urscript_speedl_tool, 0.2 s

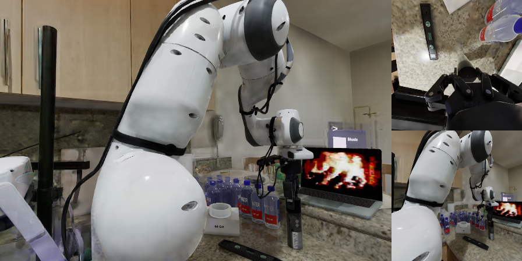R 352 254 706, 0 100 0, 63 0 78, 59. Camera 406, 0 -4 100, 100 3 0

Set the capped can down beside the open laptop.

speedl(in_tool([0.000, 0.001, -0.012, 0.01, -0.02, 0.02]), a=5)
rq_move(29)
